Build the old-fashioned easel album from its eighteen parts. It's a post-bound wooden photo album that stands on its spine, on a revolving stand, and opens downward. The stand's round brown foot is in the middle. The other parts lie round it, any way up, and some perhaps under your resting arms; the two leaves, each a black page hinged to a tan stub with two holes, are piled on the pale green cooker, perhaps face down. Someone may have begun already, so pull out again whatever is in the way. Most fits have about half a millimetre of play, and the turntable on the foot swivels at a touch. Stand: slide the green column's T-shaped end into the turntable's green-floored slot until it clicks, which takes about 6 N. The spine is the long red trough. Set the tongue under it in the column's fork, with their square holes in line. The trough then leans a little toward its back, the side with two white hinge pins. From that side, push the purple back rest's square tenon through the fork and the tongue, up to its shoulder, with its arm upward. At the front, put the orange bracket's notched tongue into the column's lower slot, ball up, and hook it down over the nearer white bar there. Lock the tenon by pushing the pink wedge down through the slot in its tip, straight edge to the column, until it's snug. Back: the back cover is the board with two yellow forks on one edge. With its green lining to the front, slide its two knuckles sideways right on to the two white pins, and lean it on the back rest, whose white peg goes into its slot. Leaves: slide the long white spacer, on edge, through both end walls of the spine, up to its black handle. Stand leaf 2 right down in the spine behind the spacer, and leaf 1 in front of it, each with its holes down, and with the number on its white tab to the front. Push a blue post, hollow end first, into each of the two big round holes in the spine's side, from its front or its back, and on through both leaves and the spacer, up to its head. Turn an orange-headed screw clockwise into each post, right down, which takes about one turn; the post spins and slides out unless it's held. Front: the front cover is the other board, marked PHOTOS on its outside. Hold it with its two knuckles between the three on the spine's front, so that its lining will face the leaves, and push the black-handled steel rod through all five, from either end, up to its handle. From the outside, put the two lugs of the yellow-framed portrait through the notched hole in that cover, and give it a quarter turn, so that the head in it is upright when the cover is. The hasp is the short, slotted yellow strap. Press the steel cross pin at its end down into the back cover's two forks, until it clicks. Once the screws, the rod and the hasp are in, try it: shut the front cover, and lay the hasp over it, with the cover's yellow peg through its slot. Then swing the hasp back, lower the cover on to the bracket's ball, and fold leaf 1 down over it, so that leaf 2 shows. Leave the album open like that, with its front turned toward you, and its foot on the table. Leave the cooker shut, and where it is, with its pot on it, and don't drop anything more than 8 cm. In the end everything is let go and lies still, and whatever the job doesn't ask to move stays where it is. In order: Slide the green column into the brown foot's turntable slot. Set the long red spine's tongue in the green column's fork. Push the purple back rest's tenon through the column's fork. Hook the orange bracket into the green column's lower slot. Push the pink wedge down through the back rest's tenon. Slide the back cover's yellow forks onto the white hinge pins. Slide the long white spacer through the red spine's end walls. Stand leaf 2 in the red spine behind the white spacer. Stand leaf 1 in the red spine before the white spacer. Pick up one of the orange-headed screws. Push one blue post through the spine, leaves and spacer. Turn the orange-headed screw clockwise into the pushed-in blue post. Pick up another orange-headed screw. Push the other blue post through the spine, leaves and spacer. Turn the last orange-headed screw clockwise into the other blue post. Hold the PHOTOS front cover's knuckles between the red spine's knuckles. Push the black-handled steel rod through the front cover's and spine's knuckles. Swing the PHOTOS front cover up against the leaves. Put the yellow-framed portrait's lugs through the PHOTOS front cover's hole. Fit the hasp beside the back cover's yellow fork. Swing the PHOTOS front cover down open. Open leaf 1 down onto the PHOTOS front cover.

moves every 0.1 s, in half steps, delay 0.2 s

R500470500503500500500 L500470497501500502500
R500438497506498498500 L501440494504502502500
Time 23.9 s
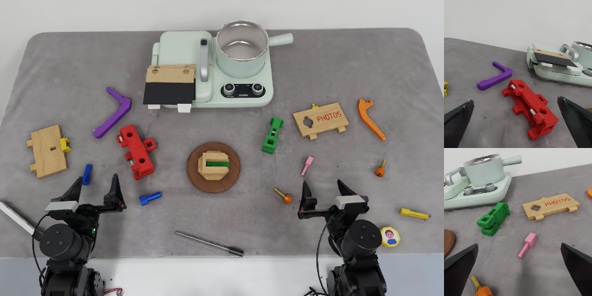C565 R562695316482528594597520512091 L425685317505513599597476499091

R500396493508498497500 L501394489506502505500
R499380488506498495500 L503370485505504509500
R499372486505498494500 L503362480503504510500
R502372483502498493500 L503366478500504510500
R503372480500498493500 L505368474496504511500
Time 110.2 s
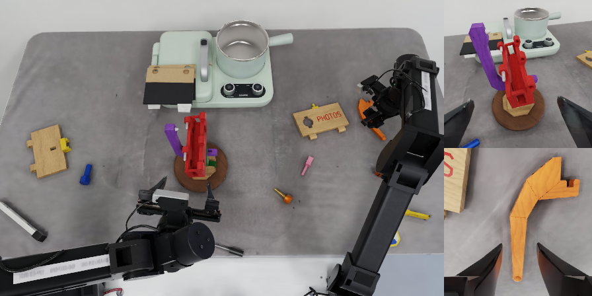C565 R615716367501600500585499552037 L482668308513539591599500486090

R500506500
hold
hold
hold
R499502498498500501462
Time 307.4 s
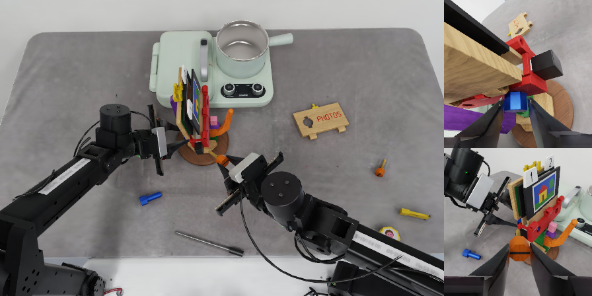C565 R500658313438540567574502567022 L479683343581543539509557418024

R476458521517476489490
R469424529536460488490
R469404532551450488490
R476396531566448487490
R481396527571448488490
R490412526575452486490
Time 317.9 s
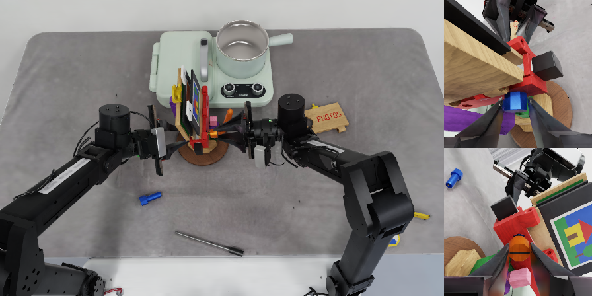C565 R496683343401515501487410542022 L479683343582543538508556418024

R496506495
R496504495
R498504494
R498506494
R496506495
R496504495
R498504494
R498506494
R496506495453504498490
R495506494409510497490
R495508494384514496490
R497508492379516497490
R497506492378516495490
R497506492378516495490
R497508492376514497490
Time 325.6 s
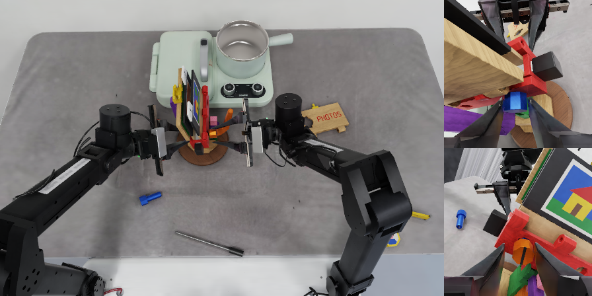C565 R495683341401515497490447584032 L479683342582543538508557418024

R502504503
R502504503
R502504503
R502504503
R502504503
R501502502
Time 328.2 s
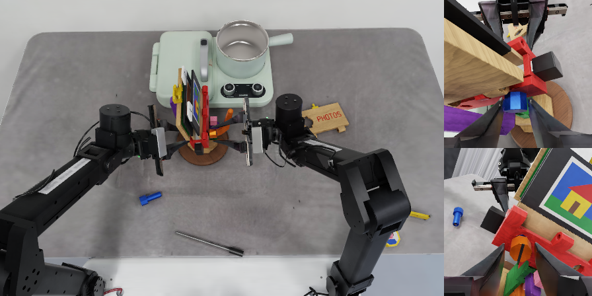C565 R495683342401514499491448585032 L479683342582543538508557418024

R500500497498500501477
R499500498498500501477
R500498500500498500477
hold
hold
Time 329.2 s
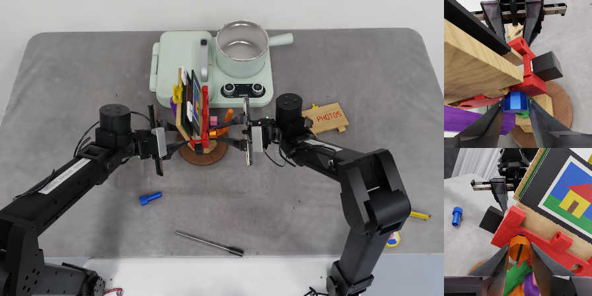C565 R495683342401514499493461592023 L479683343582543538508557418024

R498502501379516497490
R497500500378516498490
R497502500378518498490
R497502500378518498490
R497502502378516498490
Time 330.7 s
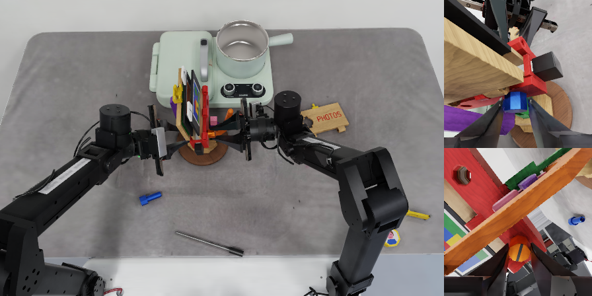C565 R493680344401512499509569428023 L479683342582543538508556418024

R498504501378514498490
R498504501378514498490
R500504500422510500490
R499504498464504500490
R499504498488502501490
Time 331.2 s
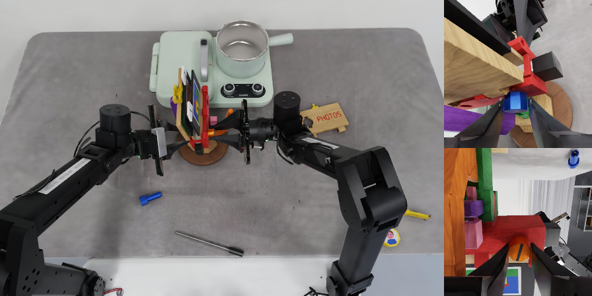C565 R493681345401512500498489401023 L479683342582543538508556418024

hold
hold
hold
hold
R500502500499500498514
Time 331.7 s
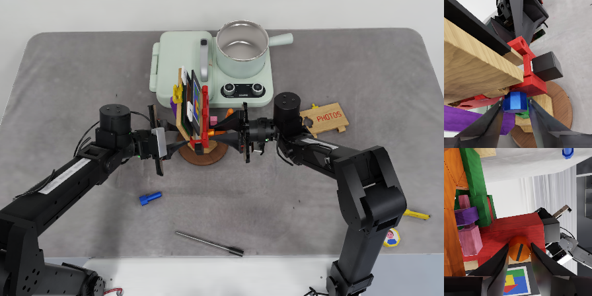C565 R493681345401512501498486401023 L479683342582543538508557418024

R500502500499500498509
R503502500499500498506
R506498501
R511498501544494499500
R516498501589488497500
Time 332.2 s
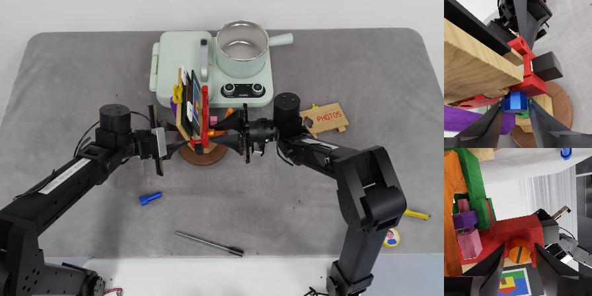C565 R494682345401512500498484401032 L479683342582543538508557418024

R510496500616484499500
R503494500624482501500
R500494500627482501500
R500492500628484502500
R493492500630484501500
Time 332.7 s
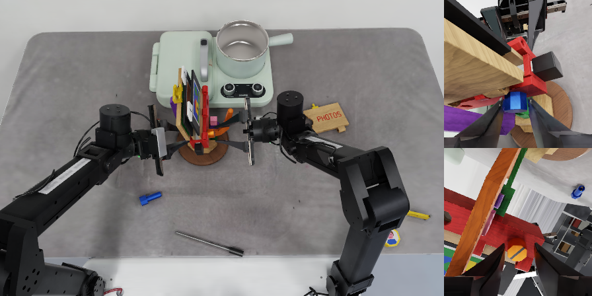C565 R496682345401514499509559420032 L479683342582543538508557418024

R486492501631484503500
R486494498587488501500
R490494497541494501500
R497496502516498501500
R500496503508500501500
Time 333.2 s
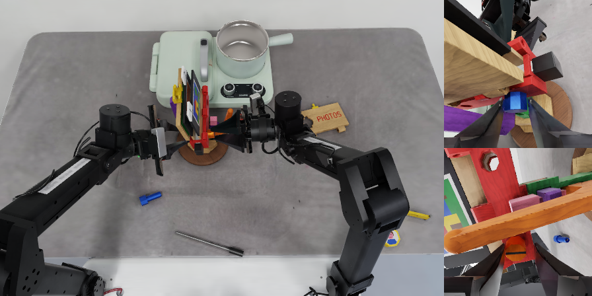C565 R494681343401513499513597480032 L479683342582543538508556418024

R500496503507500500500
R500496503506500501500
R500496503
R498494504506500501500
R498494504
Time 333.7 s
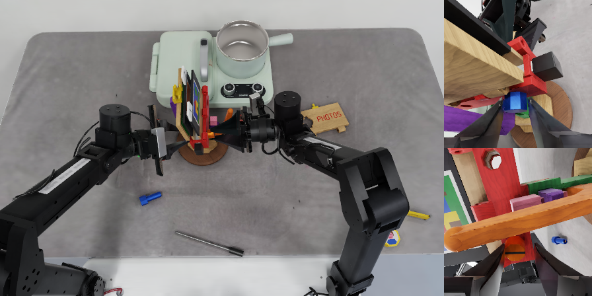C565 R494681343401513499513597481032 L479683342582543538508556418024

R500494503
R500496503
R498496501
R498496501
R498494501510502500500
R497494500514502499500
R498492501514502499500
R498492501510502500500
R498494501508502501500
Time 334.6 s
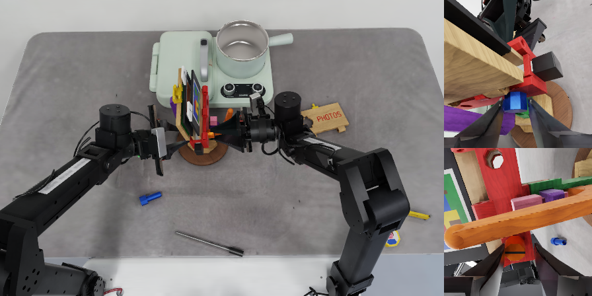C565 R494681343401514499514598484032 L479683342582543538508556418024

R497494502508500501500
R498492504506500501500
R498492504
R497494502
R497494502
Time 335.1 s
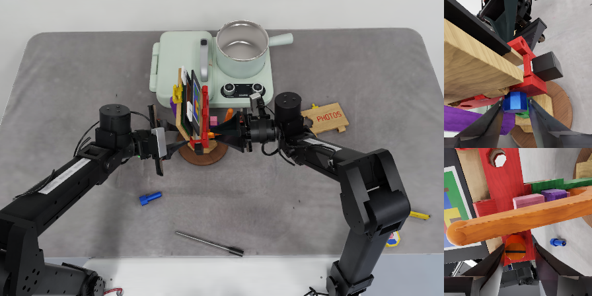C565 R494681343401514500514598485032 L479683342582543538508557418024

R497494502506500501500
R497494502506500501500
R497494502506500501500
R497494502506500501500
R498494501506500501500
R500494503
R500496503
R500496503
R498492504507502500500
R499490506510502500500
R499490506508502501500
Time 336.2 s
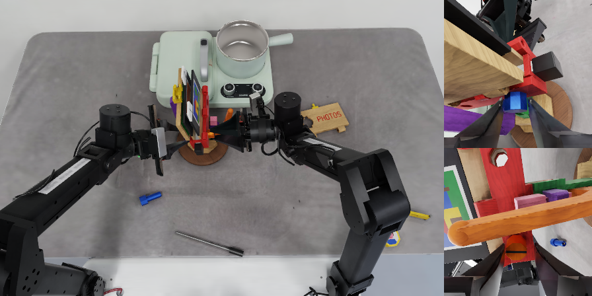C565 R494681343401514500514598486032 L479683342582543538508557418024

R501492504
R500494503
R500496503
R500496503
R501496502
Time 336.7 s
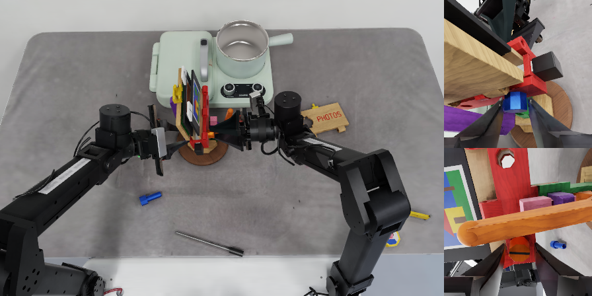C565 R494680343401513500513599489032 L479683343582543538508557418024

R501496502
hold
hold
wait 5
R500500500500500500468
R500500500500500500468
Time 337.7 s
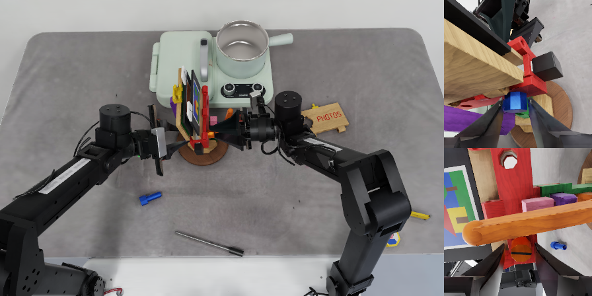C565 R494679343401513501513599490032 L479683343582543538508557418024

R500500500500500500478
R500500500500500500478
R500500500500500500478
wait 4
R498500501457506500490
R498498504413512501490
R498500504386516502490
R497500502378516503490
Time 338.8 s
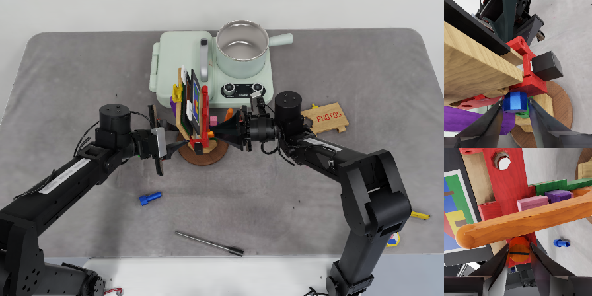C565 R494679344401514502512593466022 L479683343582543538508557418024

R497500502376516502490
R498500501373516502490
R498500501373516502490
R498502501368518503490
R500504500407512501490
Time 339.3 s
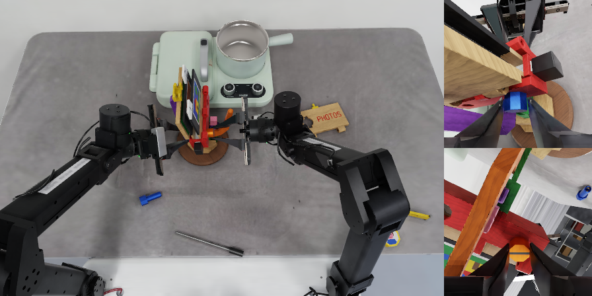C565 R493680346401514503502530405023 L479683343582543539509557418024

R502504499450506501477 L502502496
R500506497476502498477 L502504496
R499506498484500499477 L502504496
R500506500486500498490 L502502496
R502506499487500500490 L502502496
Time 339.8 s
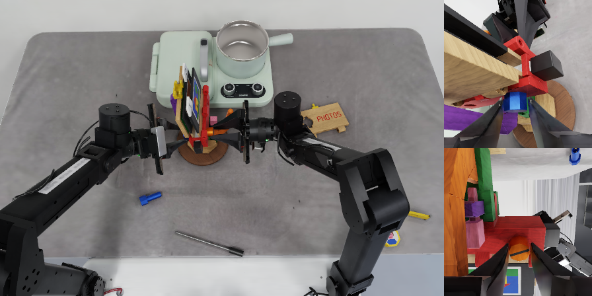C565 R493680346401514503496496400024 L479682343582543539509557419024

R500506497487500500490 L502502496
R499506498489500499490 L502504496
R499506498489500499490 L502504496
R500506500489500499490 L502502496
R500506500489500499490 L502502496
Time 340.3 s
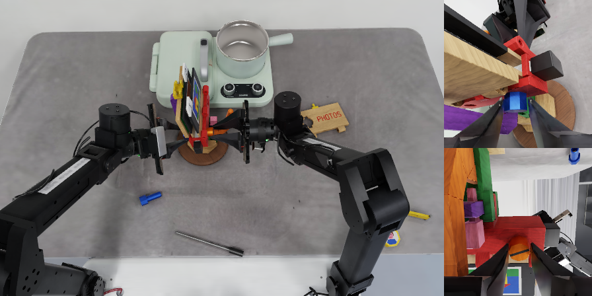C565 R493680346401514503496495400024 L479682343582543539509557419024

R502506499489500499490 L502502496
R502506499489500499490 L502502496
R499506498490500500490 L498502497500500500514
R499506498489500499490 L494502499500500500512
R500506497490500500490 L496500501500500500507
R500506497492500499490 L495498506
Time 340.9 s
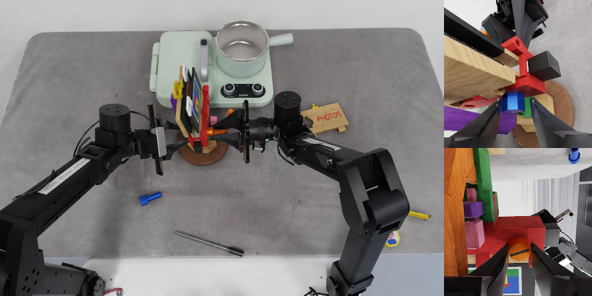C565 R493680346401514503496494400023 L479683342582543537508557418036

R500506497492500499490 L495498506
R500506497492500499490 L495498506
R500506497492500499490 L493498508
R500506497492500499490 L495498506
R500506497492500499490 L496498508
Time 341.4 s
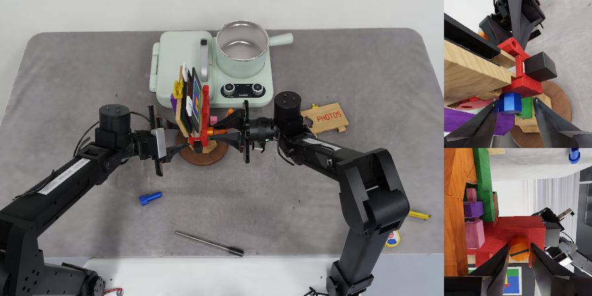C565 R493680346401513503496494400023 L479683342582543537507557418036

R500506497492500499490 L496498508
R500506497492500499490 L496498508
R500506497492500499490 L496498508
R500506497492500499490 L495498506
R502506499494500499490 L495500506
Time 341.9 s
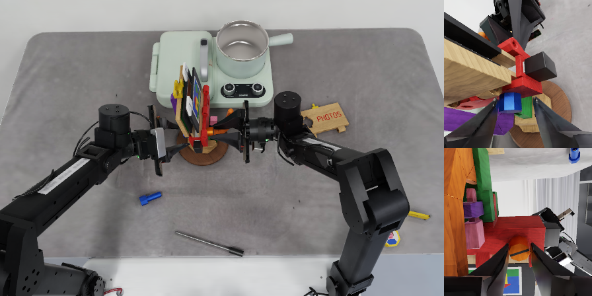C565 R493680346401513503496493400023 L479683342583543537507557418036

R500506497 L496500505
R500506497 L498498504
R502506499 L499498506
R502506499 L498500504
R500506497 L496500505
R500506497 L498498504
R500506500 L498498504
R502506499 L498500504
R500504497 L496500505
R503502500499500498514 L498498504
R504498502503500500506 L498498504
R504496502 L498500504
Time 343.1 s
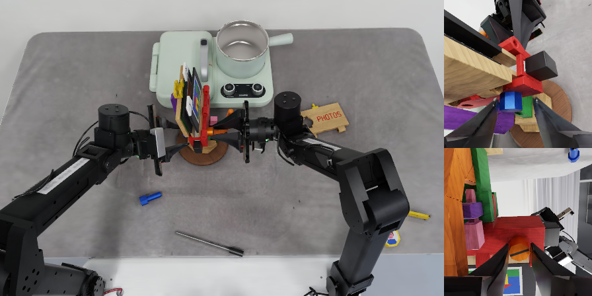C565 R493680346401514503496491400025 L479683342582543537508557418036

R502494503508500501500 L498500507
R501494502508500501500 L498498504
R500494500508500501500 L498498504
R500494503508500501500 L498498504
R500494503508500501500 L496498505
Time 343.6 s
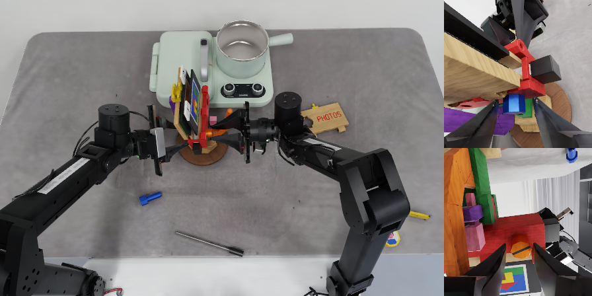C565 R494681346401514503495490401029 L479683342582543537508556418036

R500494503508500501500 L498498504
R501494504508500501500 L498498504
R501494504508500501500 L498498504
R500494503508500501500 L498498504
R500494503508500501500 L498498504
R500494503508500501500 L498498504
R500494503508500501500 L498498504
R500494503508500501500
R500494503506500501500
R500496503
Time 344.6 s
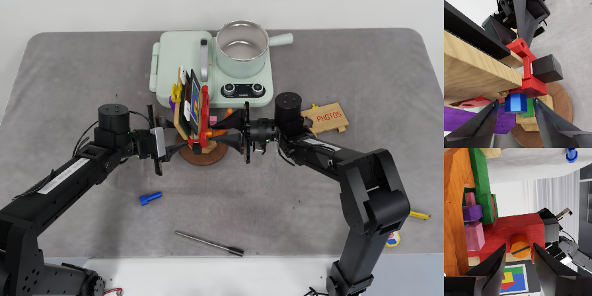C565 R494680346401514503495491401029 L479683343582543538508557418036

hold
hold
R526498500 L480490493
R552498498500500500500 L461480485
R576500504509504495500 L436466473492502493500
R585504508523510490500 L422460464483506491500
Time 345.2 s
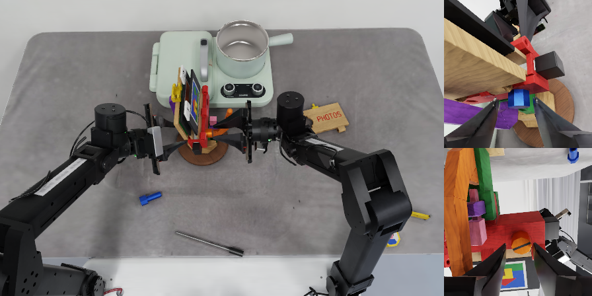C565 R499680346401514505494493400029 L474680343581542540510559419036

R580520519545520483500 L441458489466510473500
R574534527562528475500 L470464513450514455500
R574540534569532465500 L506500531443514453500
R579534537572532460500 L529522538443514455500
R585534535569530452500 L533538533452514464500
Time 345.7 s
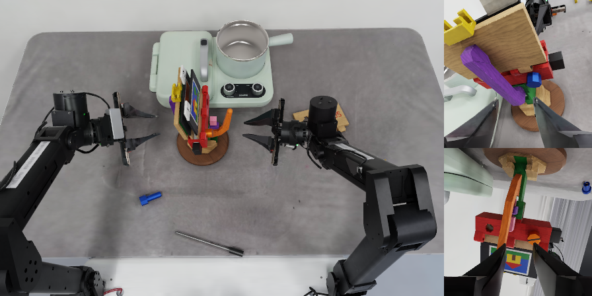C565 R518684351407523528479528406029 L462672346591531526516533407036

R589536530565528447500 L524542527461512472500
R594534521563526441500 L513536517473508478500
R599532517560524436500 L507532510479506483500
R603530512553522431500 L504516502489504489500
R605530505550522427500 L500506497494502495500
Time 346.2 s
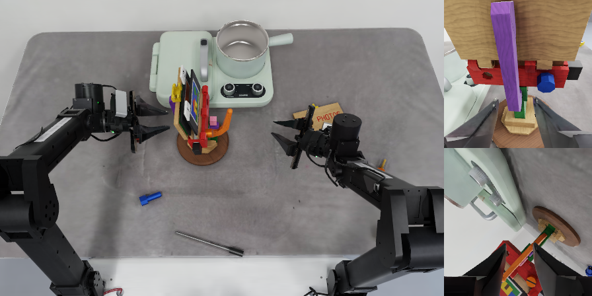C565 R540692355430536562484576437029 L466682353598517513513502401036

R608530496544520423500 L500498497
R611526490537518421500 L501500494
R613522483529516417500 L502500496
R615522475524516413500 L502500496
R613524463516516412500 L501500494
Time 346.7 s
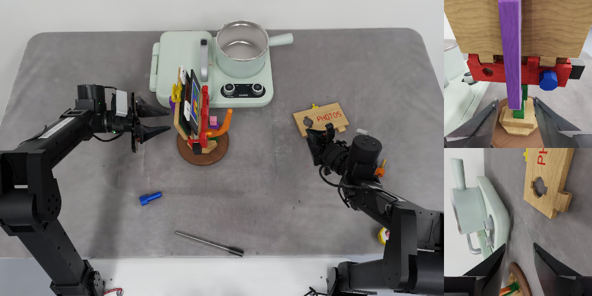C565 R564700352466545582526589462029 L466682354598516512513500401036

R611522457509516410500 L502500496
R609516449502514410500 L502500496
R608514440495514411500 L502500496
R598512434487512417500 L502500496
R590512433482512421500 L502500496
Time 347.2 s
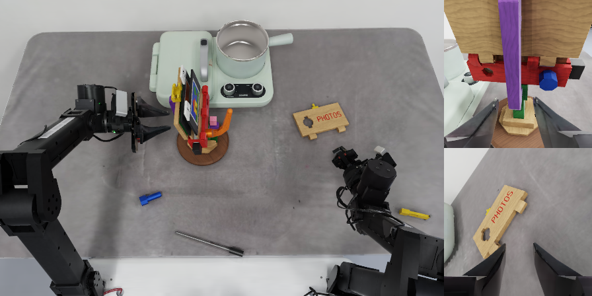C565 R589707340510551586573555459029 L466682354598516512513500401036

R574508438480508432500 L502500496
R561506445480508445500 L502500496
R544500459484506459500 L502500496
R533500467487504467500 L502500496
R518498484493502480500 L502500496
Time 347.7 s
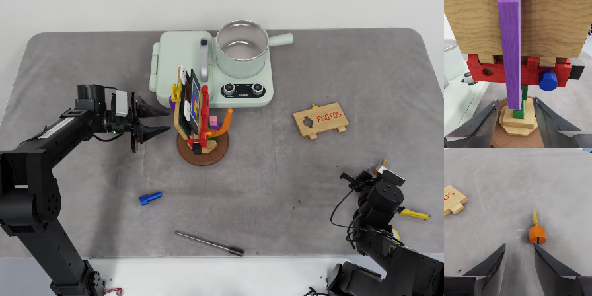C565 R605711326540552576585509449029 L466682353598516512512500401036

R508494494498502491500 L502500496
R504494499
R503496500
hold
hold
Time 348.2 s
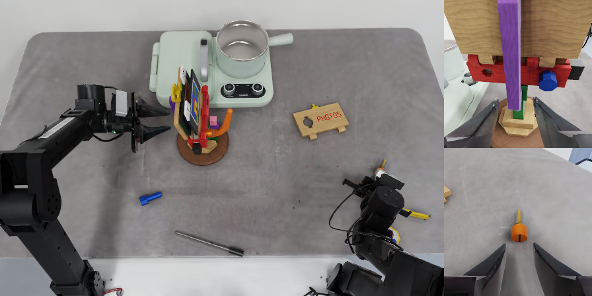C565 R607711324545551574585501448029 L466682353598515512512500401036

hold
hold
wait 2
R507508512502498499514
R513518520500498500514
R510508520502496499508
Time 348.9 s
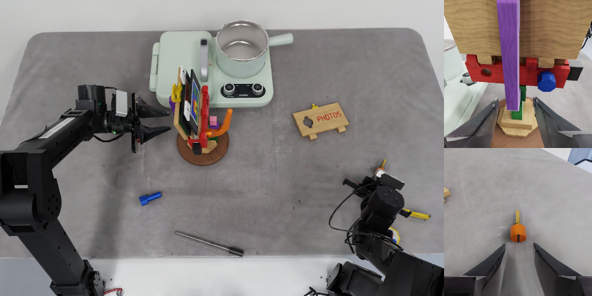C565 R608713324545551573585500447035 L466682353598515512512499401036

R509502521
R507508520
R506510518
R507506515
R504502512
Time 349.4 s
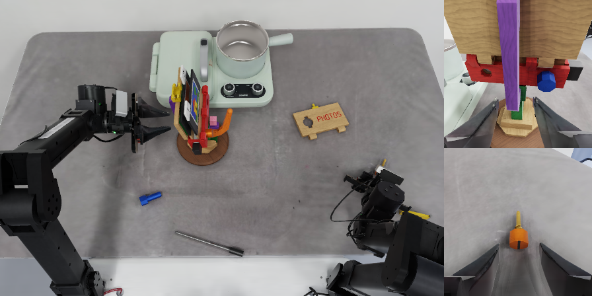C565 R611716328545551573586500448043 L466682353598515512512499401036

R504504512
R504506512
R504508512
R502506509
R501502504
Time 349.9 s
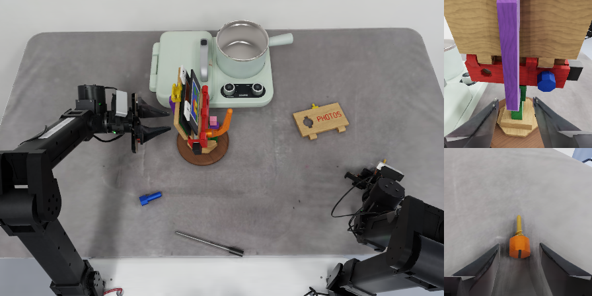C565 R612717331545551574586500448043 L466682353598515512512499401036

hold
hold
hold
hold
R498500501501498502460
R498502501500500500460
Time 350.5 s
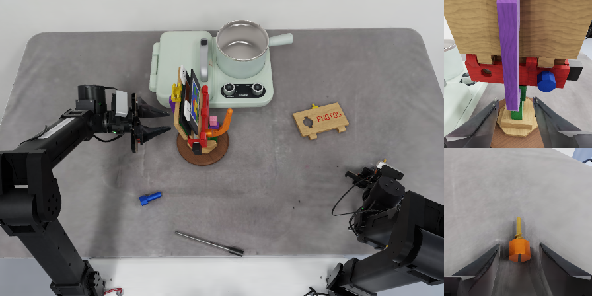C565 R613717332545550574586500448043 L466682353598515512512499401036

R500502500500500500472
R499502498500500500479
R497502500500500500479
R499502498500500500479
hold
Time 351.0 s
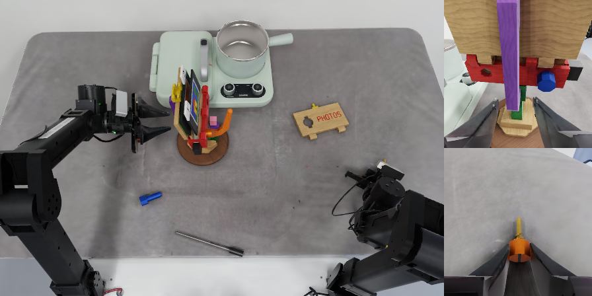C565 R613717332544550574586500449022 L466682353598515512512499401036

hold
hold
hold
R499486498 L497488502497500502508
R499472498 L495476506492500503508
R488448517503492500490 L492446506487498510500
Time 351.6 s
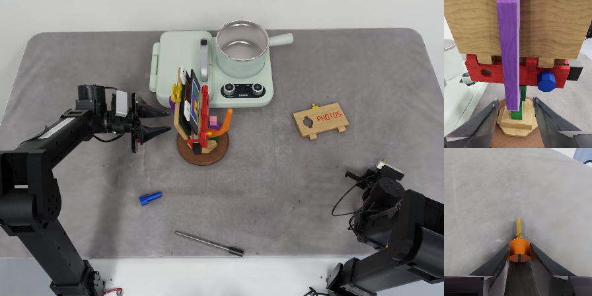C565 R612717332544550574586500449022 L466682353598515511512498401040

R477434533506486498490 L490428500481496515500
R450426556513472497490 L495402486477492515500
R431426571518464497490 L502390476471490515500
R413422574522458496490 L515386471470486513500
R408418568526458495490 L527388466467482510500
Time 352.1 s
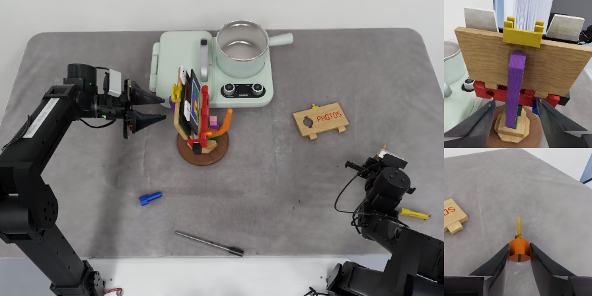C565 R602700342530542586594503466022 L467658352596526512517483403043

R404416559529456495490 L541394468465474507500
R399412552532456496490 L554398471461468502500
R392410543532454496490 L562412475459464499500
R388410535532454496490 L565428476456464499500
R384412523532454496490 L557456476457468503500
